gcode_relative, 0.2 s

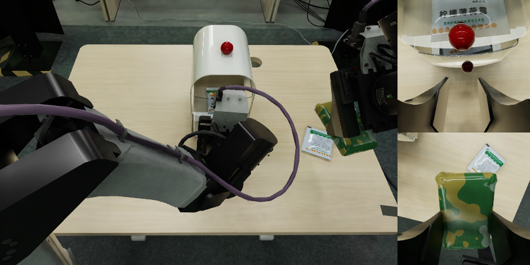R 255 -157 184, 56 15 -82, 26 -97 0, 58. L 304 58 57, 90 -3 -43, -6 -100 -5, 40. Camera -42 107 567, 59 -1 -81, -1 -100 1

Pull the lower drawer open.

T1 G91 G1 X0.0 Y0.0 Z0.0 A0.0 B0.0 C0.0 S50.9
T2 G91 G1 X0.2 Y-0.3 Z0.1 A-0.2 B0.2 C-0.1 S39.5
